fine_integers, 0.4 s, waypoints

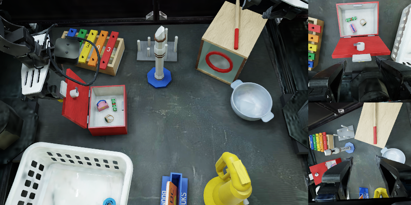R 148 -211 332, 43 24 -87, -19 -92 -35, 45. L 53 251 187, 1 -27 -96, -100 -3 0, 59. Camera -296 21 770, 45 -1 -89, -2 -100 -1
14780,-21110,33158,-27447,3742,-5827,4515,5321,25136,18740,21117,-20462,2918,5884

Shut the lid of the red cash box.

14756,-21132,33138,-27436,3732,-5827,4530,5258,25027,18032,21121,-20491,2853,5986
